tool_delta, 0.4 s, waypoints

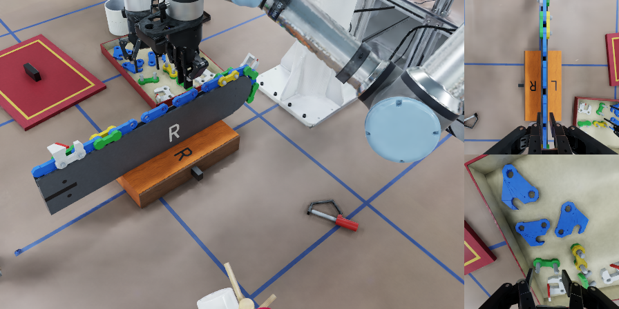R -201 853 1085, 9 95 -29, 95 0 30, 60. L -64 662 803, 0 100 -1, -66 0 75, 20. Camera 904, 5 75 66, 100 -7 0

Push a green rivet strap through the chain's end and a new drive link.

R499501526500500500501 L500500501500500500499
